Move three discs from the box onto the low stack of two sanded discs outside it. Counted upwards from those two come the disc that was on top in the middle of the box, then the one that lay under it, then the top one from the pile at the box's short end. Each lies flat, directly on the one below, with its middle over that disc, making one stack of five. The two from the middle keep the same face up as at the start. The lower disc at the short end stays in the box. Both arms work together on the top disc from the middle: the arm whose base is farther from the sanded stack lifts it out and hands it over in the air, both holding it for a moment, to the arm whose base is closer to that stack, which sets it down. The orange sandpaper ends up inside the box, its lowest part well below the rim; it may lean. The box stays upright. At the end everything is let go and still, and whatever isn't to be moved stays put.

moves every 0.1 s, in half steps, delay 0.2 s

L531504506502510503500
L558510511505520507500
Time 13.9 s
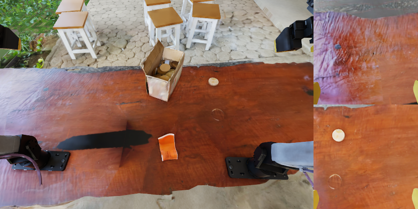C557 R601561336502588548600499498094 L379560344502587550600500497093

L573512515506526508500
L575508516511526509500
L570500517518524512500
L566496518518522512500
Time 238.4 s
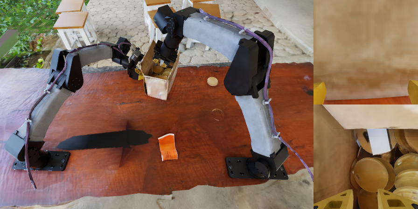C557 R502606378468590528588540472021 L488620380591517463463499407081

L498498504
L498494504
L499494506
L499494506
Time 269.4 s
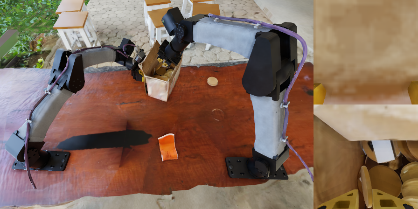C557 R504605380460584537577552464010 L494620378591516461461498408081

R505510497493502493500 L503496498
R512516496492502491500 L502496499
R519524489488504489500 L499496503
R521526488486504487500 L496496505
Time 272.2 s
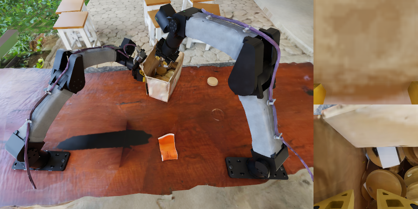C557 R504606381474589536582541459020 L495620377590516460460499408081

R521526478490508478500
R518526480491506480500
R515528480491506480500
R515530475488506479500
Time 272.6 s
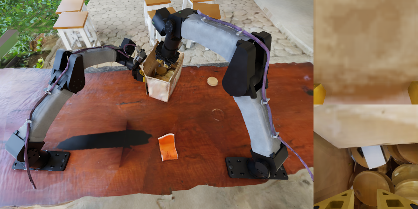C557 R507608380483592534583532455020 L495620377590516460460499408081

R511524478490504482500
R510518479491502487500
R511514478493502490500
R509512482494502492500
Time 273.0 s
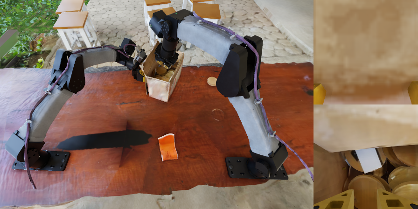C557 R507610380489594533584527452020 L495620377590516460460499408081

R507512483494500492500
R506512481493500493500
R505512482494500495500
R503510486495500496500
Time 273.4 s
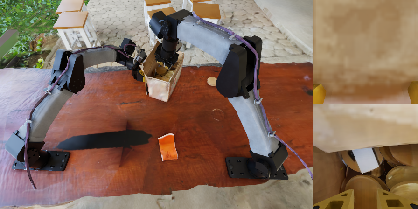C557 R508611379491594533584525452020 L495620377590516460460499408081

R503508491
R504506495
R503504498
hold
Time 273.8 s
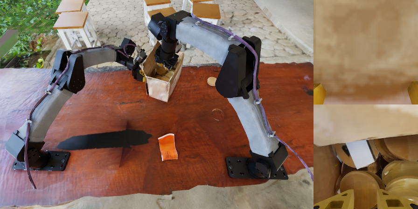C557 R508612377492595531584523451020 L495620377590516460460499408081

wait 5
R503498501
R504498499
R504498499503500501505
R504490502504500502505
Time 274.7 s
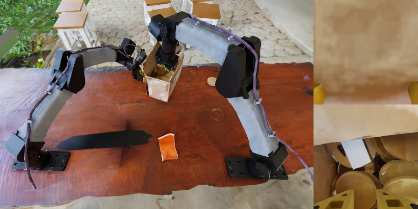C557 R509613377493595529585521451020 L495620377590516460460499408081

R504486502
R507486503
R507488503
R507490503
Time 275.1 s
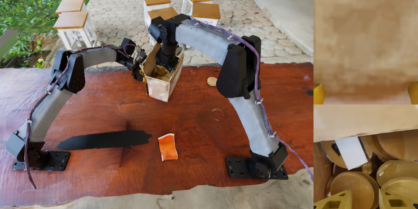C557 R509614376493595529585521451024 L495620377590516460460499408081

R507492503
R507494503
R507496503
R507496503
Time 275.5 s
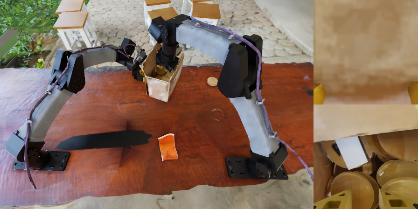C557 R509614376493595530585521451024 L495620377590516460460499408081

R505498504
R504500502
R504502502
R502502503
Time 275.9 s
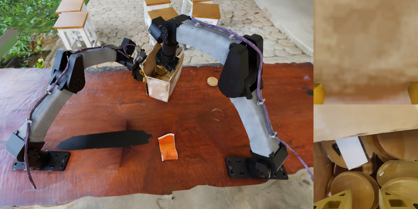C557 R509614376493595530585522451024 L495620377590516460460499408081

R502504503
R502506503
R499506503
R498506504
R496506505
R495506506
R493506507
R491504508
R488504508
R488504508
R490504507
R491502504
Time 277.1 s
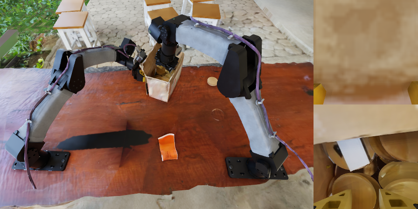C557 R508615377493595530584522451024 L495620377590516460460499408081

R491500504
R491500504
R492498503
R493498500
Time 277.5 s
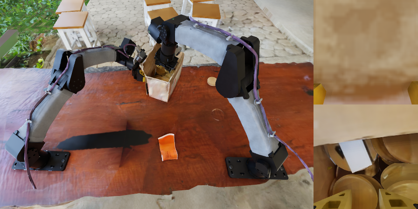C557 R508615377493595530584522451024 L495620377590516460460499408081

R494494502
R494492502
R494490502
R495488503502500503500
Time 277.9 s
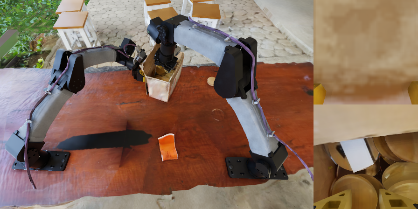C557 R508615377494595530585521451024 L495620377590516460460499408081

R495488503
R494488502
R494486502503500505500
R494486502503500505500
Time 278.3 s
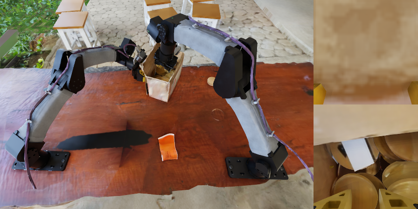C557 R507614377494595530585521451024 L495620377590516460460499408081

R494486502503500505500
R496486501503500505500
R494484502505500507500
R494480502505500507500
R492478503506498508500
R491470504507498510500
R489468505508498512500
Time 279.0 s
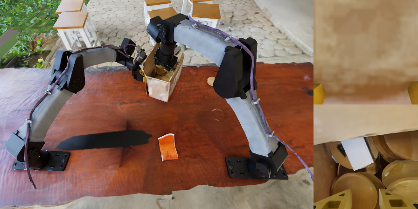C557 R508614377494595530584521450024 L495620377590516460460499408081

R487464506511498512500
R487462506511498512500
R487460506511498512500
R487460506509498513500
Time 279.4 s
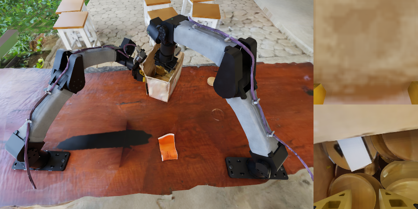C557 R508615377494595529584520450024 L495620377590516460460499408081

R487460506509498513500
R487460506511498512500
R487462506508498512500
R489464505507498510500
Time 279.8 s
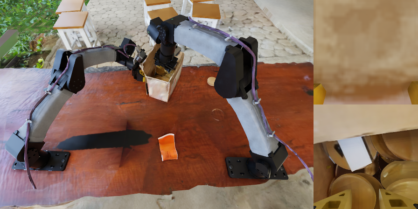C557 R508615377494595530584521450024 L495620377590516460460499408081

R491472504506500508500
R491480504505500507500
R495488503
R498498501
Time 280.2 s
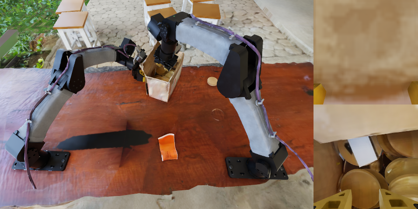C557 R507611378490594533584526451024 L495620377590516460460499408081

R500502500
hold
R506504498498500497495
R511506495497500495495
R512506496
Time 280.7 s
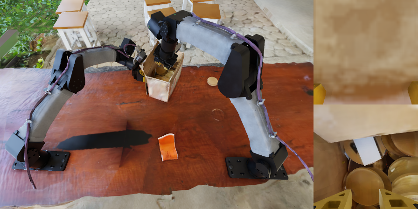C557 R506610378489594534583527452023 L495620377590516460460499408081

R515510494495500493500
R520514494494500492500
R522518492493500490500
R523522491490500490500
R523520491490500490500
R523520491490500490500
R523520491490500490500
R523520491492500488500
R522520492492500488500
R520518494493500490500
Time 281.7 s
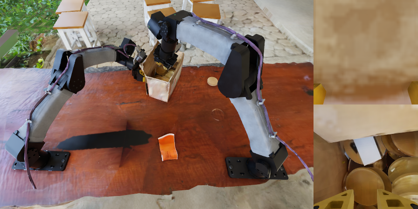C557 R506610378489594534583527452020 L495620377590516460460499408081

R515516497494500492500
R512518499495500493500
R508518502
R507520503
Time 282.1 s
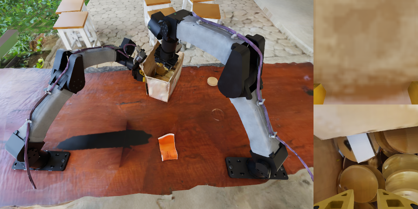C557 R508610376491595531584524452020 L495620377590516460460499408081

R505520504
R505518504
R505516504
R504508502
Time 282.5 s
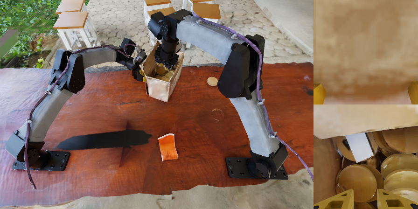C557 R508610376492595531585523452020 L495620377590516460460499408081

R502500503
hold
hold
hold
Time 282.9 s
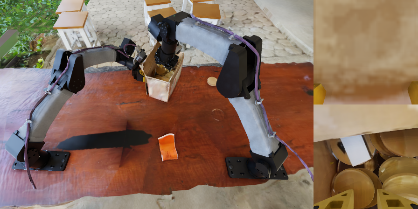C557 R508612376493595530585522451020 L495620377590516460460499408081

R500502500
R502504499
R502506499
R503510498
R502510499
R498506501
R493502505
R493504505
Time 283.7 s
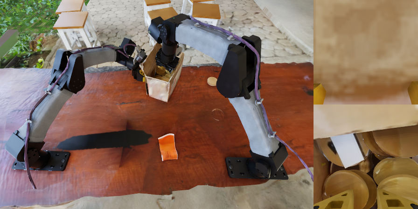C557 R509614375495596528585519451020 L495620377590516460460499408081

R492504506
R489504505
R489504505
R487504506
R486504507
R484502509
R483502507
R485500503
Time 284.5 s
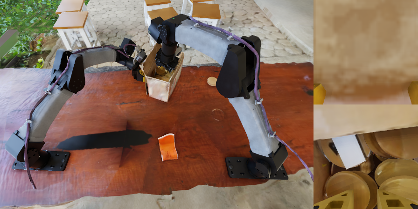C557 R509615376494596529585520451020 L495620377590516460460499408081

R488498501
R488496501
R487496499
R489494498
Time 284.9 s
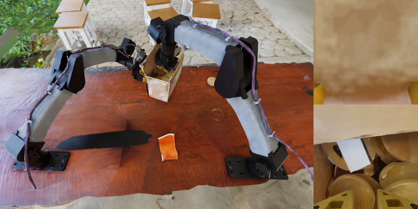C557 R508615377494595529585521451020 L495620377590516460460499408081

R492494498
R493492500502500503500
R493490500
R494490499
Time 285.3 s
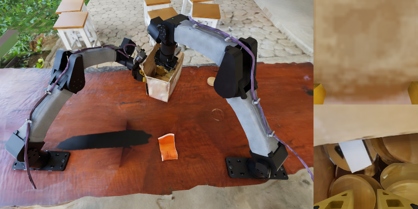C557 R508615377494595530585521451020 L495620377590516460460499408081

R493488500
R493484500
R493484500503500505500
R492486498
R493492497
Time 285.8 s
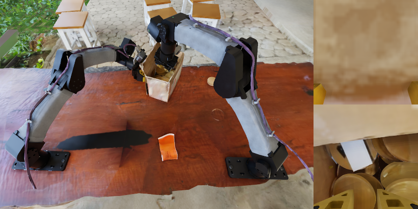C557 R508613377494595530585521451020 L495620377590516460460499408081

R492492498
R492492498
R492490498
R492492498
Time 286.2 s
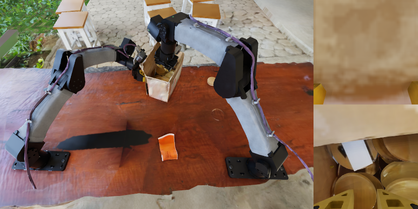C557 R508613377494595530585521451020 L495620377590516460460499408081

R492490498
R494490499
R493488500
R494486499
